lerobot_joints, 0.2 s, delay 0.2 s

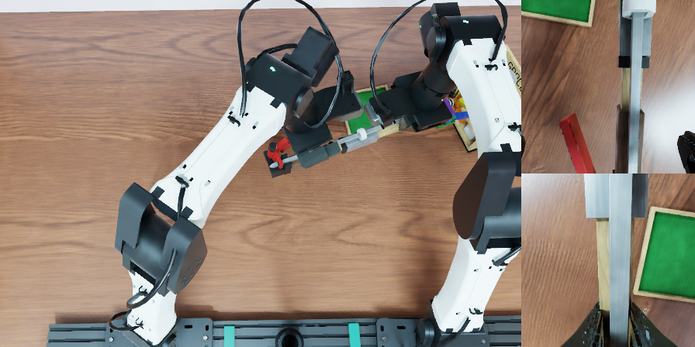R joints 3 120 109 -81 -10 -109, 391 -212 139, -7 16 -99, 94 35 -1, 16. L joints -36 116 110 -67 12 33, 353 -39 182, 12 -32 -94, -94 -35 0, 93. Camera 22 31 905, 33 3 -94, 0 -100 -4
{"right_j1.pos": 2.8, "right_j2.pos": 120.4, "right_j3.pos": 108.6, "right_j4.pos": -81.5, "right_j5.pos": -9.9, "right_j6.pos": -109.4, "right_grip.pos": 17, "left_j1.pos": -35.8, "left_j2.pos": 116.3, "left_j3.pos": 109.6, "left_j4.pos": -66.6, "left_j5.pos": 12.2, "left_j6.pos": 33.1, "left_grip.pos": 99}

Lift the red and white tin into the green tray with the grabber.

{"right_j1.pos": -1.1, "right_j2.pos": 123.7, "right_j3.pos": 113.3, "right_j4.pos": -83.4, "right_j5.pos": -10.9, "right_j6.pos": -114.1, "right_grip.pos": 0, "left_j1.pos": -37.7, "left_j2.pos": 121.8, "left_j3.pos": 113.5, "left_j4.pos": -64.5, "left_j5.pos": 12.0, "left_j6.pos": 31.6, "left_grip.pos": 100}
